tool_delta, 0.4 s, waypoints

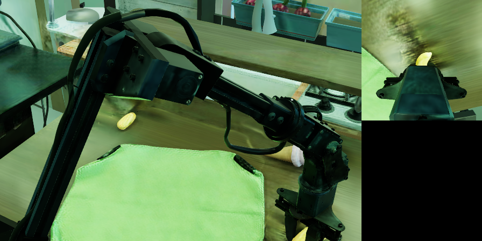R 165 501 471, 1 100 1, 68 0 -73, 20. Camera 515, 0 55 83, 100 0 0

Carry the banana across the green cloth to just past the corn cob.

R502499489500500501480
